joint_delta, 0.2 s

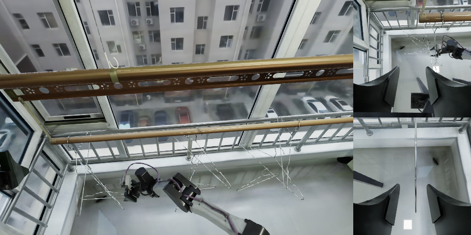R joints 49 196 139 25 -39 -20, 330 227 -254, -5 91 -41, 100 4 -2, 54. L joints 63 55 80 -79 49 46, 176 409 320, 84 0 -54, 0 -100 1, 53. Camera -112 -49 810, 70 -3 -71, -4 -100 -1

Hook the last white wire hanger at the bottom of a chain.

R491438393564485485501 L500505500500500501501
